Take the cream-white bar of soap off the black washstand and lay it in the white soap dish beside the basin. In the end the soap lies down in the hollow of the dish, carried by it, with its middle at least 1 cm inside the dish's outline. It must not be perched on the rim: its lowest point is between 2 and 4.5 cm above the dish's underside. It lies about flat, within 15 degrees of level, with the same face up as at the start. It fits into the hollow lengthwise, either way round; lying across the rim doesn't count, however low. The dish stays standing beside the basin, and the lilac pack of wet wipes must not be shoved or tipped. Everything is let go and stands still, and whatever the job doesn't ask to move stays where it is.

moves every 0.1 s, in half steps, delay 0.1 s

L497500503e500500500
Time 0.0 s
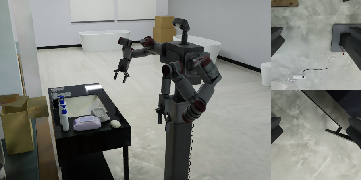C520 R463689806472595488415481549082e481646862 L542688588498600501465499594082e581642560

R497498497 L490502516504508501500e495502502
R497498497 L481504527509514503500e493506506
L471506538513518505500e490508509
L462510550513522505500e485506512
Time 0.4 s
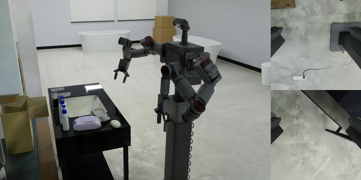C520 R463689806472595488415481549082e481646862 L538689592497600506472494596082e580642561

L454510560517526506500e480508514
L448510566518530509500e479510518
L441510572519532511500e478512520
L438510577521534512500e477512521
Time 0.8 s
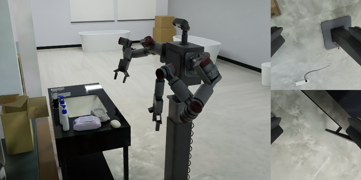C520 R463689806472595488415481549082e481646862 L528693604494598519494480598082e576645564

L432508581522536516500e474514525
L427508584520536520500e475514527
L425508583520536520500e473514528
L422506584519536524500e472514530
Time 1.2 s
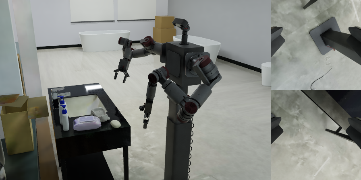C520 R463689806472595488415481549082e481646862 L513695621489593536524468592082e571648569

L420506584517534528500e474514531
L422506580515534529500e476512532
L424508574513532528500e473512533
L423506570510530529500e474512535
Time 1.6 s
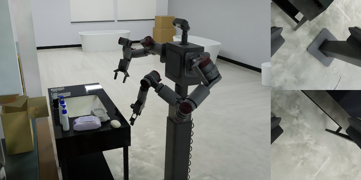C520 R463689806472595488415481549082e481646862 L496698636481585549553467578082e567650575

L424506568508528531500e475510533
L428506563505526532500e477508532
L432508558503526531500e480510531
L438508552502522530500e482508532
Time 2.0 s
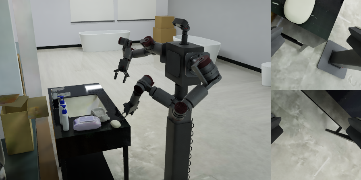C520 R463689806472595488415481549082e481646862 L481701648473578556574479564082e562653582

L442506547500520528500e485508529
L451508540499518525500e484506526
L456502537498514523500e487504523
L463504531497512520500e488504521
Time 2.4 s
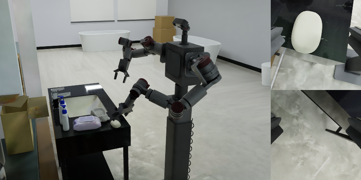C520 R463689806472595488415481549082e481646862 L469703656466573559584496553082e559654587

L472502524498512516500e492502516
L480500518500508511500e493500512
L486498514500504506500e495500509
L495494509e497500503
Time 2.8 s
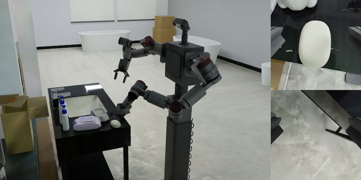C520 R463689806472595488415481549082e481646862 L466705658464572560587502550082e558655590

L498492506
L498494506
L498494506
L497494503
L499496504
L499496504
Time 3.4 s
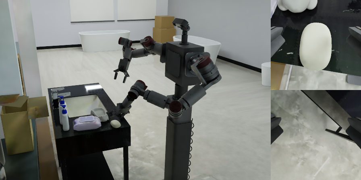C520 R463689806472595488415481549082e481646862 L466704658464572560587503549082e558655590

hold
hold
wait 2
L498512499
L494524498500498500500
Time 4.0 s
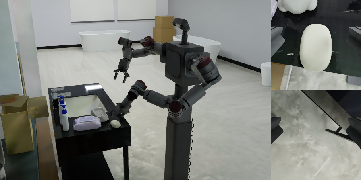C520 R463689806472595488415481549082e481646862 L465704658463571560587504549082e558655590

L494526500
L497528501
L500528500
L502530501
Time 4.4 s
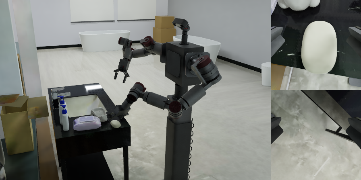C520 R463689806472595488415481549082e481646862 L464709659463571560587504550082e558656592

L502530501
L502518501
L502512501
L500512500
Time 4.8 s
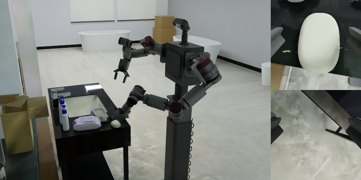C520 R463689806472595488415481549082e481646862 L464713659463571560587504550082e559657592

L502512501
L502508501
L502504501500498500460
L499500502500498500460
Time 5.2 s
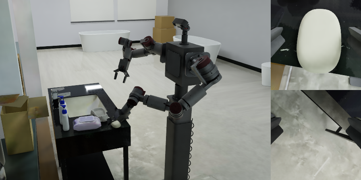C520 R463689806472595488415481549082e481646862 L464715659462571560586503550072e559658593

L500502500500500500469
L500502500500500500483
L502502501500500500483
L500500500500500500483
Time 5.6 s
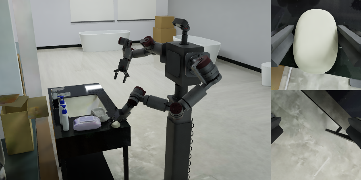C520 R463689806472595488415481549082e481646862 L464715659462571560586504551059e560658593

L501496498
L500490500
L500484500
L500474500
L498470499
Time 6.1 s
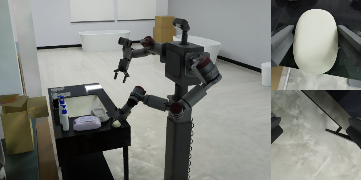C520 R463689806472595488415481549082e481646862 L465713659463571560586503550059e559657592

L498470499
L498470499
L498482499
L498480499
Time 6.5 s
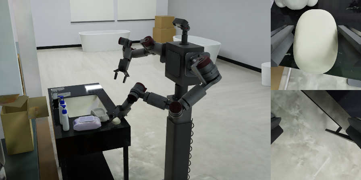C520 R463689806472595488415481549082e481646862 L465707659463571560586503550059e558656591

L500474500
L498470499
L498470499
L498468499
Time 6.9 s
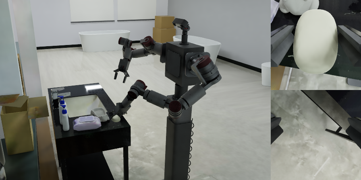C520 R463689806472595488415481549082e481646862 L464702659463571559586503550059e557654590

L500480500
L500492500
hold
hold
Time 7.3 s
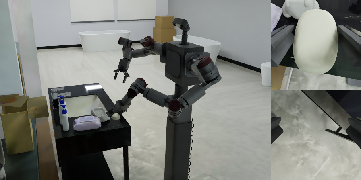C520 R463689806472595488415481549082e481646862 L464700659463571559586503550059e556653591

hold
L490500509502500501490e496500505
L469498531505498504490e485498522
L442494560511496506490e473494543
L424492585512494509490e462488563
L415492599511492510490e456482578
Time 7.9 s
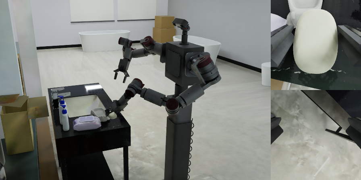C520 R463689806472595488415481549082e481646862 L451700671456565562584504555059e551651600

L414492600509492512490e458478585
L422492591506492513490e463474582
L435490578504494512490e472474575
L453492559501496509490e480478561
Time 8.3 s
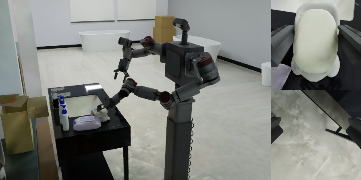C520 R463689806472595488415481549082e481646862 L437699686448559562580508559059e545648613

L473492539500496506490e488486538
L489494519e497496514
L499498504
hold
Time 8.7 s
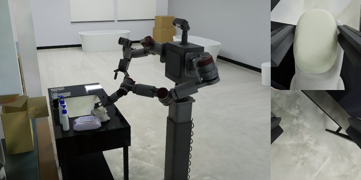C520 R463689806472595488415481549082e481646862 L433698691446558561579510561059e543645619

hold
hold
hold
L500506500
L500510500
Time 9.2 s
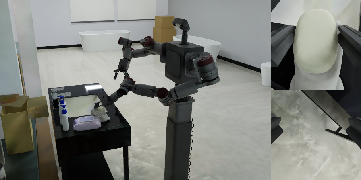C520 R463689806472595488415481549082e481646862 L433698691446558561579511561059e543645619

L500510500
L500510500
L500508500
L500508500
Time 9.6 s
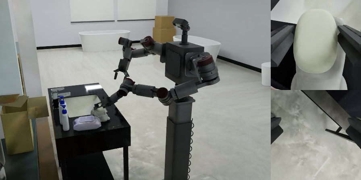C520 R463689806472595488415481549082e481646862 L433700690445558561579511561059e543645619

L500506500
hold
L500504500
L500504500
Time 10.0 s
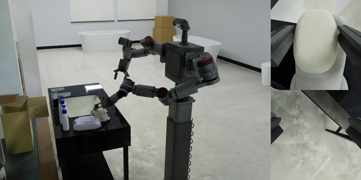C520 R463689806472595488415481549082e481646862 L433701690445558561579511560059e543645620

L500504500
L500506500
L502506501e497492497
L501504503e496492494
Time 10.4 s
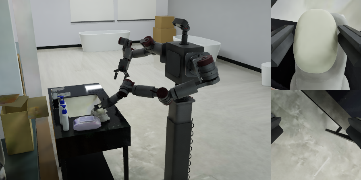C520 R463689806472595488415481549082e481646862 L433702691446558561579511560059e543645620

L499504497
L499506497
L500504500
L500504500
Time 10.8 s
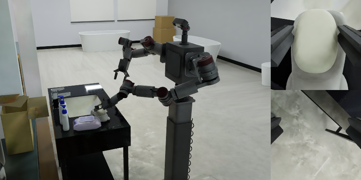C520 R463689806472595488415481549082e481646862 L433703690446558561579511560059e543645620

L500506500
L500504500
hold
hold
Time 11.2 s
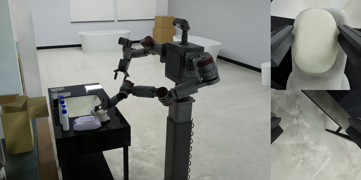C520 R463689806472595488415481549082e481646862 L433704690446558561579511560059e543645620

hold
hold
L499500502502502501520
L499500502502502501520
L500500500501500498517
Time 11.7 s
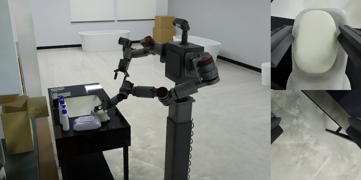C520 R463689806472595488415481549082e481646862 L433705690446557561579510560074e543645620

hold
hold
hold
hold
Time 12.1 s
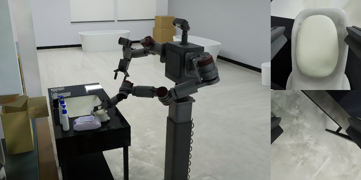C520 R463689806472595488415481549082e481646862 L433704690446558561579510560077e543644620

L503488499
L504476495
L503474491
L503480491
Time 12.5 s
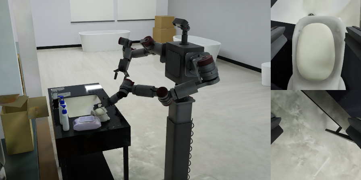C520 R463689806472595488415481549082e481646862 L433699691446557562579510560077e543644618

L503480491
L504478489
L506476489
L506476489
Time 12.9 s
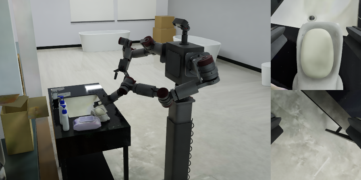C520 R463689806472595488415481549082e481646862 L434694689446557562579510560077e543644614

L505476487
L504474489
L506474489
L505478491
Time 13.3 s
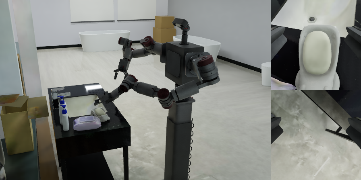C520 R463689806472595488415481549082e481646862 L436689688446557562579510560077e544644610

L501490492
L500498496
hold
hold
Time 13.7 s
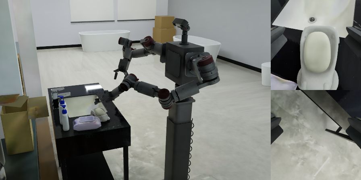C520 R463689806472595488415481549082e481646862 L437688687446557562579510560077e544644609

hold
hold
hold
hold
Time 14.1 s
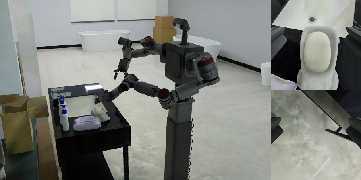C520 R463689806472595488415481549082e481646862 L437688687446557562579510560078e544644609

hold
hold
hold
hold
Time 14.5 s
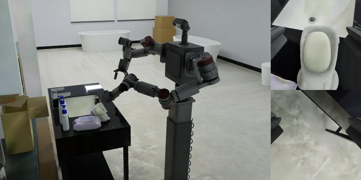C520 R463689806472595488415481549082e481646862 L437688687446557562579510560078e544644609

hold
hold
hold
hold
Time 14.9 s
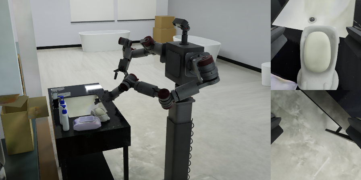C520 R463689806472595488415481549082e481646862 L437688687446557562579510560078e544644609

done
